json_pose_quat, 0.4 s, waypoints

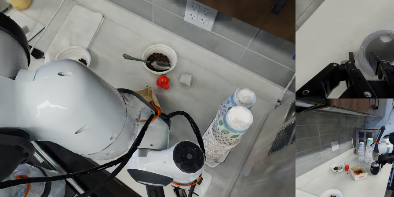R 312 -315 24, 0 0 -100, 61 79 0, 28. Camera 170 -318 852, 35 29 -89, 64 -76 0
{"arm": {"position": [0.312, -0.315, 0.024], "rotation": [0.000, -0.321, -0.947, 0.001], "gripper": 0.028}}

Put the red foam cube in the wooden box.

{"arm": {"position": [0.324, -0.303, 0.106], "rotation": [-0.004, -0.323, -0.946, 0.001]}}
